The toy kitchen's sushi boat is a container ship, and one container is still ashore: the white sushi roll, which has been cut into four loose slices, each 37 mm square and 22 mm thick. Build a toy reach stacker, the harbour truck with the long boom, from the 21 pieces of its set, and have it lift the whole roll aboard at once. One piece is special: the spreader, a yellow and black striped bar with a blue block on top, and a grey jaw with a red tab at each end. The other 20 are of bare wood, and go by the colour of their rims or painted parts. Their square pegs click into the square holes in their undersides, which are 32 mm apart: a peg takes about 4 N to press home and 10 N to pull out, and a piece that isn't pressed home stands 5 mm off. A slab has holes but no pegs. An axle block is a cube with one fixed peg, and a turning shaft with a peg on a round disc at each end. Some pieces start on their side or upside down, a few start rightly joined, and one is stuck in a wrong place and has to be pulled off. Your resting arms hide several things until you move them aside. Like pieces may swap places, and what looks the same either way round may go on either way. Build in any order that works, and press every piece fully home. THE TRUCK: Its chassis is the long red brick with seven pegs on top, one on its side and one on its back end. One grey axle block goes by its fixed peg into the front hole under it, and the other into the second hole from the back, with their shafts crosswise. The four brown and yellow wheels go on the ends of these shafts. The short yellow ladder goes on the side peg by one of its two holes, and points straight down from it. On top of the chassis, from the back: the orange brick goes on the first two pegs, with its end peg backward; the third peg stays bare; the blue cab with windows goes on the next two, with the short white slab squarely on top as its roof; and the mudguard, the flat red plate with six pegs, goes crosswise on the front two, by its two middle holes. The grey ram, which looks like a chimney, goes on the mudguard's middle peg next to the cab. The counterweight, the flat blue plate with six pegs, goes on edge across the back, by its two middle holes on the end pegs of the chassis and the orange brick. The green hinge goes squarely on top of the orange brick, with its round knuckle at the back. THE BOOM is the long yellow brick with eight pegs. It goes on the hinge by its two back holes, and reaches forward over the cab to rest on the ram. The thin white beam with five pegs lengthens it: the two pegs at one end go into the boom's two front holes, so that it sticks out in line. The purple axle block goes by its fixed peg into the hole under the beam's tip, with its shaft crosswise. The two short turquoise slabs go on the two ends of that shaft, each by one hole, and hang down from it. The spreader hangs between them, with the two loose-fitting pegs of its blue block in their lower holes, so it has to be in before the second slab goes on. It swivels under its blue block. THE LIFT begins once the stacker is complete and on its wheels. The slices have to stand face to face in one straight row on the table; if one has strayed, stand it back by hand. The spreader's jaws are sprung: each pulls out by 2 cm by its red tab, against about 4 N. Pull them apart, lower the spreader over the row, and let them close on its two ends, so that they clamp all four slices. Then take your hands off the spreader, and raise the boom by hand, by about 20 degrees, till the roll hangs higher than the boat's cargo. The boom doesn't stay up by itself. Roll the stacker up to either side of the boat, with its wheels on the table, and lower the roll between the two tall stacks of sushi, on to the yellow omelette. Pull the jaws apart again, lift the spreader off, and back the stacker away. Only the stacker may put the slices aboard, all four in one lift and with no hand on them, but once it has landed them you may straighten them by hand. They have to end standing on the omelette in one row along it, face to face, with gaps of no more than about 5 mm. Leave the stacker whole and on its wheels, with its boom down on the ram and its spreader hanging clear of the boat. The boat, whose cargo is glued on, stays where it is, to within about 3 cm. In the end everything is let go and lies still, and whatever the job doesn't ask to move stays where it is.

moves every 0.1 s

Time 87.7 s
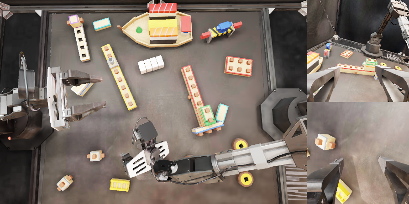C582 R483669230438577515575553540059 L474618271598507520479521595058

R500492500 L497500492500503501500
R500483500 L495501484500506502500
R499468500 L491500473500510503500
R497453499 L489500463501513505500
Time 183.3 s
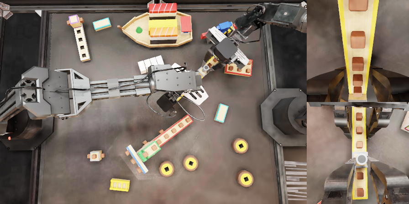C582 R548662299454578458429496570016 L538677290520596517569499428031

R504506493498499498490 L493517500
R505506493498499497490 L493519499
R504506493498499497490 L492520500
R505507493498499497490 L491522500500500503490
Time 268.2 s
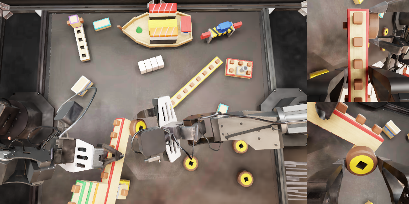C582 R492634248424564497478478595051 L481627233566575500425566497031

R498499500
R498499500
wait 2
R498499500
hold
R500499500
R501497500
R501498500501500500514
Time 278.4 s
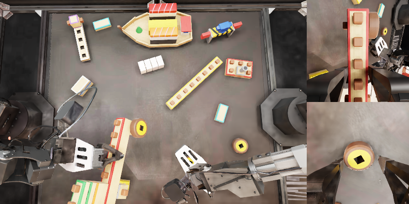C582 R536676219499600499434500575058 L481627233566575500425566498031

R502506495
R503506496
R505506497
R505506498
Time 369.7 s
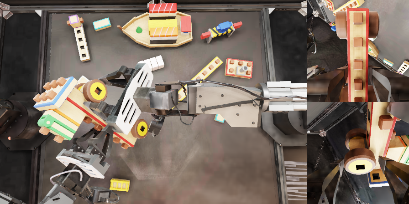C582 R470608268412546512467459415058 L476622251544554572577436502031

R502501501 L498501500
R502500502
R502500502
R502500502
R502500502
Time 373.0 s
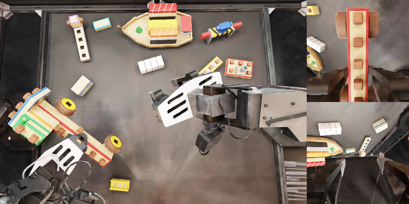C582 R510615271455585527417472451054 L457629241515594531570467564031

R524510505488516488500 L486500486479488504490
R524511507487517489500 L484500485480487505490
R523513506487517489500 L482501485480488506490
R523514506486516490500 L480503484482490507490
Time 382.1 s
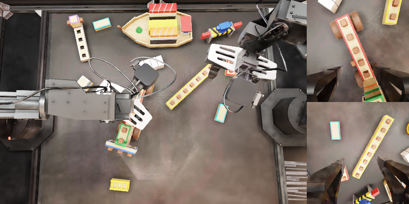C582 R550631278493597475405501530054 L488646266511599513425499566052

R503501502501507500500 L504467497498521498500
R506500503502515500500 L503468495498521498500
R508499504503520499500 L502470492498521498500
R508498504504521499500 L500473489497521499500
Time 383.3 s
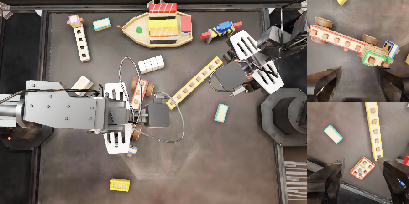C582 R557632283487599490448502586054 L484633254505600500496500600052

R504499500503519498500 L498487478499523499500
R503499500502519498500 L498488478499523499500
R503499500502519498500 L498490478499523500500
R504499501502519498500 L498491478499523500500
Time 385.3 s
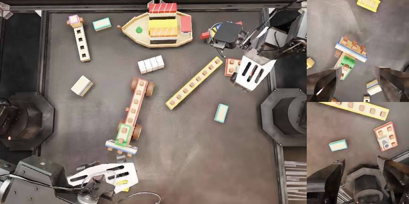C582 R561633286500600499548501588054 L476631227497599511597501523052

R460504496502479504500 L496496479501523499500
R461503496503478504500 L496497479501523499500
R463503496502479505500 L496497479502523499500
R465502496502479505500 L495498479502523499500
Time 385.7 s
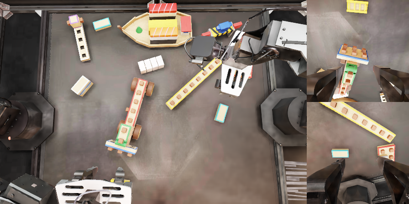C582 R549636285496600500524501597054 L475631222500599515600500495052

R467502496502479505500 L495499478502523499500
R467501495502478505500 L495499479501523499500
R468500495501478505500 L494501480501523499500
R468500495500478505500 L493502480502523499500
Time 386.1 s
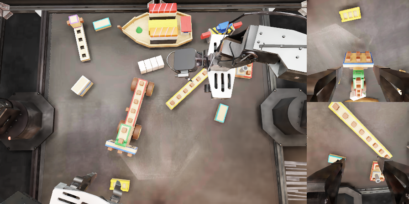C582 R540638284493600499498501600054 L474631216505598517595501468052

R468500495500479505500 L493502479502523499500
R469500494500479506500 L493501479501523498500
R469500493500478506500 L493502480501523498500
R469499493500478506500 L494502480501523497500
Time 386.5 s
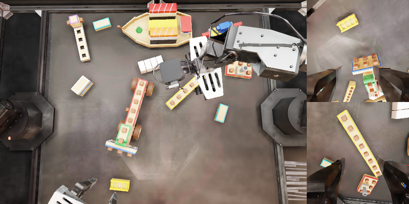C582 R531640283490599495472502596054 L472634210511598519582502443052

R470499493500479505500 L493503480500523497500
R470499494500479505500 L493504481500523497500
R469499493499478505500 L494505483500523497500
R469499493499478505500 L494507484500523497500
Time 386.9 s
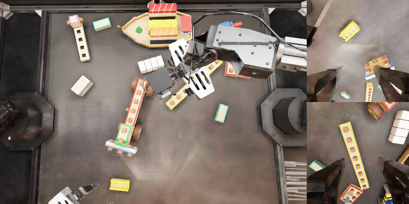C582 R522642282488599491447502585054 L471637205518597517564502423052

R469498492498479505500 L495510486499523497500
R470499491498479505500 L495513488499523497500
R469498491498479505500 L496514491499523496500
R468498491498479504500 L497516493499523496500
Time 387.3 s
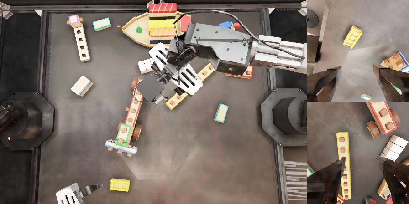C582 R514643281488598486430502571054 L471643203524596513543502410052

R467498490498479504500 L497517494499523496500
R466499490497478504500 L498518495499523497500
R464500489497478504500 L498520495499523497500
R464501489498479504500 L498521496498521497500
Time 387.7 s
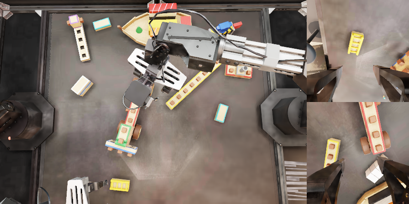C582 R502647280491597479412502548054 L470652201531595505512502401052

R474498490499486503500 L499514497498514497500
R478500490499489503500 L500513499498510498500
R480501491499490503500 L500513499498510498500
R481502491499491503500 L500513499499510498500
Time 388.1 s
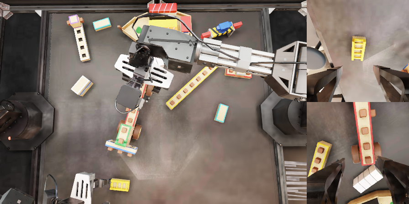C582 R496650279494597476407503536054 L470658201533594499496501400052

R483500491499492503500 L500512500499508498500
R488498491500495503500 L501511500499505499500
R492498491500497503500 L500511501
R495497492500498503500 L500511500
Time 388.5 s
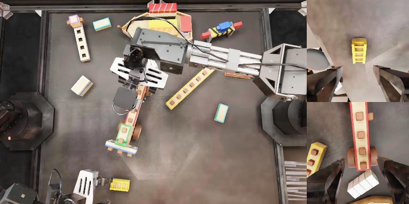C582 R493653278494597475405503532054 L471661200535594496490500400052

R496499492500498503500 L499510500
R497501492 L499510500
R497501492 L500510500
R497498493 L499508500
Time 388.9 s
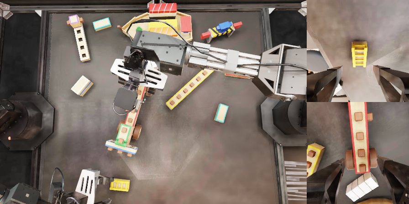C582 R493655278494597475405502532054 L471664200535594496490500401052

R498496493 L499505501
R498494493 L499503501
R498493493 L499502501
R498493493 L499502501
R498492493 L499502501
R497492493 L499502501
R497492493 L499502501
R497492493 L500502500
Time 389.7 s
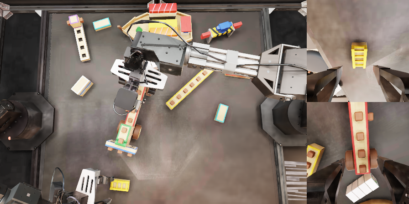C582 R493656278494597475405502531054 L471665200535594496490500401052

R498492493
R497492493
R498493494
R498494495
R498493495
R498494495
R498493495
R498494495
R498493495
R498493495
R498493495
R498493495
R498493495
R497500493 L501506500
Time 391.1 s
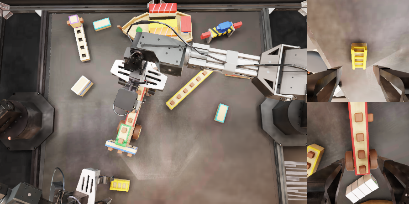C582 R492656278493597475405502531054 L471665200534594496490500400052

R496506491500498501500 L503512499
R496513491500497501500 L504516500
R497515491500497501500 L503517501
R497512493500497501500 L501515502
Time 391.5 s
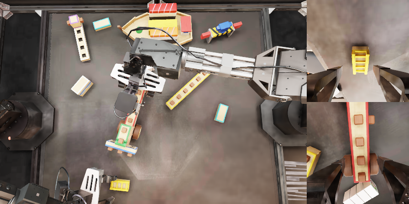C582 R492661277494597475404501529054 L472670200535594496490499400052

R498509493 L500512502
R498506494 L500510502
R498506494 L500509502
R499506494 L499509502
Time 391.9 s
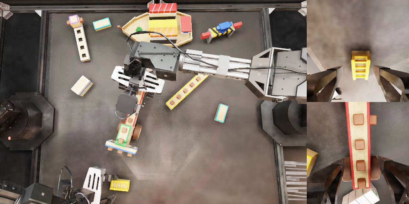C582 R491665277494597475404501529054 L472673200535594496490499400052

R499505494 L499509502
R499505494 L499509502
R498501495 L499506502
R498498495 L499503502
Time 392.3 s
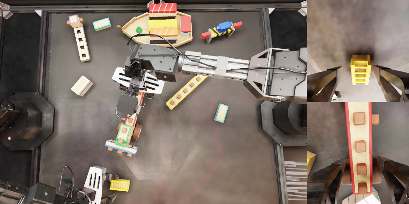C582 R491668276494597475404501529054 L472676200535594496490499400052

R498496495 L499501502
R498496495 L499502502
R498495495 L499501502
R498495495
R498495495
R498495495
R499496497
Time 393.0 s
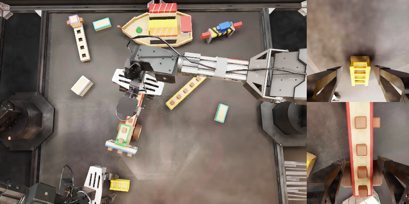C582 R491668275494597475404502528054 L472676200534594496490500400052

R499496499
R500497500
R500497501
R500496501
R500496501
R500496501
R500496501
R500496501
R500496501
R500496501
R500496500501500501460 L500500500500500500460
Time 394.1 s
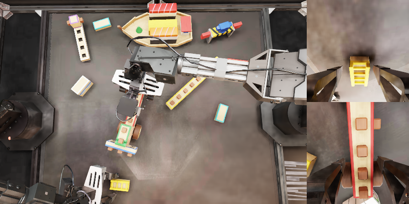C582 R491668275494597475404502527046 L472676200534594497490500400045

R499496501500500501460 L500500500500500500460
R499497501500500501461 L500500500500500500461
R499497500500500500469 L500500500500500500469
R499497500500500500469 L500500500500500500469
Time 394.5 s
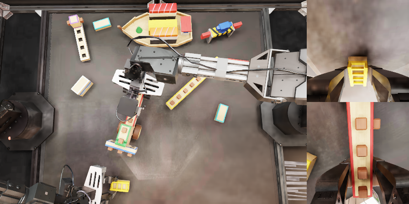C582 R491668275494597475404501527031 L472676200534594496490500400031

R499497500500500501469 L500500500500500500469
R498497500
R499497500
R498496501
R499497500
R499497500
R499497501
R499497501
R499497500
R499497501
R499497500
R499497500 L500491500
R499497500 L500483500
R499497501 L498470500502504497490
R499497500 L497460499504508493490
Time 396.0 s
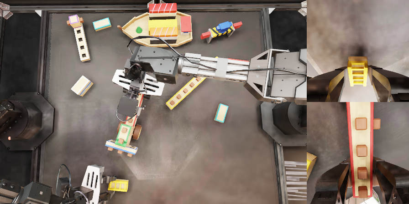C582 R491668275494597475404501527031 L471671202535594499489503401031

R499497500 L494457498507513490490
R499498500 L489460498511516490490
L486466500513517490490
L485471502514516490490
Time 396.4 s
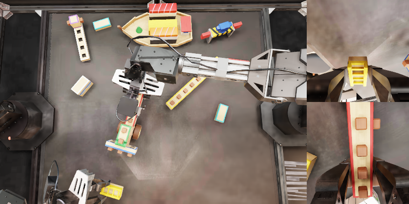C582 R491667275494597475404501527031 L468658202545589504474517405031

L486472504515516490490
L486474504516516490490
L487475508515515489490
L488476510513516488490
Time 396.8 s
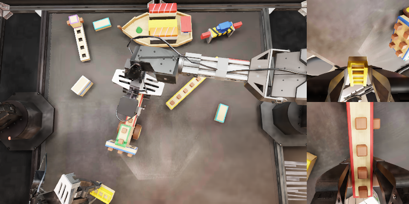C582 R491667275494597475404501527031 L464649205557582510462537415031

L490480512510517487490
L492484512509519487490
L494487513507519487490
L495490513506520487490
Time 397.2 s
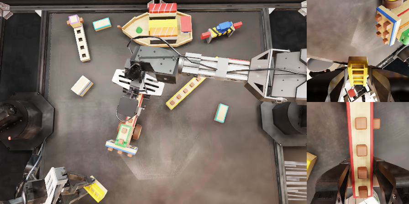C582 R491667275494597475404501527031 L461644210570571505453550427031

L496492514505520486490
L496493514504520486490
L497494515496513488490
L499496517489507490490
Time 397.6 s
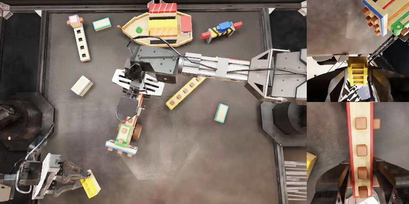C582 R491667275494597475404501527031 L459641215580559489449556435031

L500498516484501494490
L500499513483498496490
L499501511483496499490
L499501510483495501490
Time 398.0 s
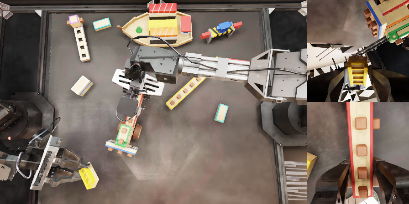C582 R491667275494597475404501527031 L459639220583551479455540420031

L500502509483494503490
L501503509483494503490
L501503508483493504490
L500503508484493505490
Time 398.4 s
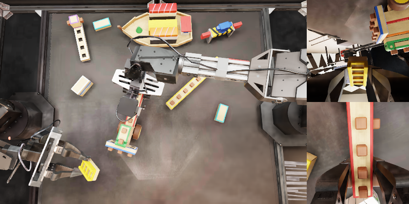C582 R491667275494597475404501527031 L459639224584548475462517409031

L500503507484493505490
L500504507484493505490
L500505505487494505490
L501503504490495505490
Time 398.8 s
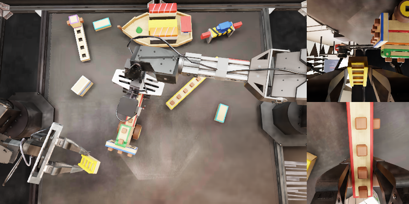C582 R491667275494597475404501527031 L459639226584547472470496405031

L501504504491496505490
L501503504490495505490
L501504504489495505490
L500504504490495505490
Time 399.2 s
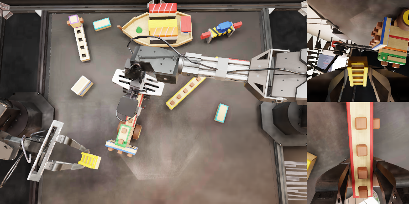C582 R491667275494597475404501527031 L459639228584546471477482404031

L500505504490495505490
L501504504490495506490
L501504503490495506490
L501504504491494505490
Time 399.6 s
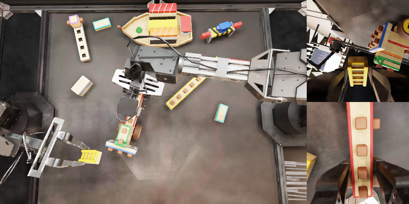C582 R491667275494597475404501527031 L459640229583546470484468407031

L501504503491494505490
L501504503491494505490
L501504504489495506490
L500505504486495508490
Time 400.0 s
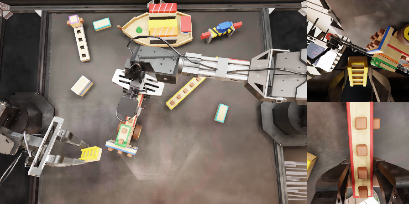C582 R491667275494597475404501527031 L459640231583546469492456411031

L500505503490497507490
L500504501495498504490
L500503499
L500503498
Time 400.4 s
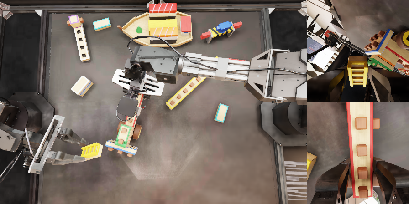C582 R491667275494597475404501527031 L459640232583546469495449414031

L500503498
L500503497
L500503497
L500503498
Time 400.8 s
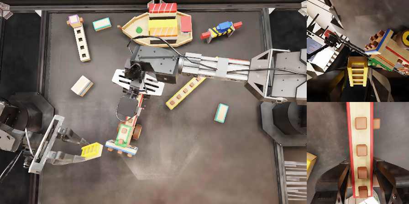C582 R491667275494597475404501527031 L459640232583546469495449414031

L500503498
L500503497
L500504498
L500504498
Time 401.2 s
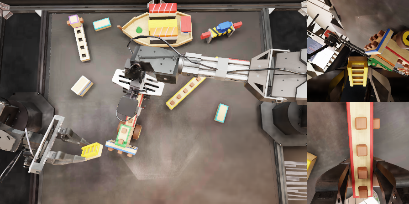C582 R491667275494597475404501527031 L459640232583546469495449414031

L500504497
L500504498
L500503497
L500504497
L500504497
L500503497
